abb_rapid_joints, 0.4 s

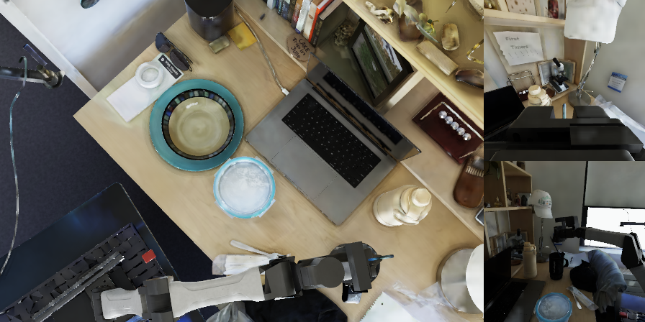R joints -26 129 129 -13 0 -1, 591 -293 280, 87 -43 -24, -44 -90 1, 5. Camera 366 -99 1454, 10 13 -99, 80 -60 0
MoveAbsJ [-26.2,129.3,128.9,-13.5,0.4,-0.7], vmax, fine, tool0;
g_MoveTo 5.0;

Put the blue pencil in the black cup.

MoveAbsJ [-26.6,124.0,118.1,1.8,0.0,-0.3], vmax, fine, tool0;
g_MoveTo 0.0;
